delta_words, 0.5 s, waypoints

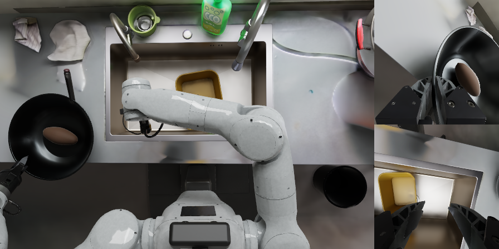R -176 949 52, -9 99 -8, -99 -10 -9, 54. L -631 991 -125, 1 84 54, 72 -38 59, 6. Camera 1243, -4 100 1, 100 4 0

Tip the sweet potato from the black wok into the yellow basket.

R left 24 up 12 near 7 tipaway 1 ccw 1 tipleft 5 open 1 L right 6 away 20 cw 6 close 6
